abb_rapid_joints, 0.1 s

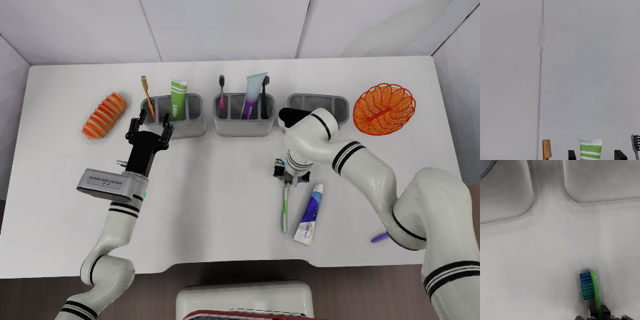R joints 66 113 -129 -33 -117 -70 228, 368 -116 9, -1 0 -100, -19 -98 1, 6. L joints 7 -114 119 76 147 -25 -167, 465 199 189, 98 -20 -8, -20 -98 3, 48. Camera 151 21 877, 30 -1 -95, -2 -100 1
T_ROB_R: MoveAbsJ [66.0,113.4,-129.4,-33.0,-117.4,-69.5,228.4], vmax, fine, tool0;
T_ROB_R: g_MoveTo 5.8;
T_ROB_L: MoveAbsJ [7.0,-113.9,118.6,75.7,146.6,-24.5,-167.5], vmax, fine, tool0;
T_ROB_L: g_MoveTo 48.0;

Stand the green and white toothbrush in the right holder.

T_ROB_R: MoveAbsJ [65.4,112.0,-129.4,-36.5,-117.4,-71.0,230.1], vmax, fine, tool0;
T_ROB_R: g_MoveTo 0.0;
T_ROB_L: g_MoveTo 49.0;
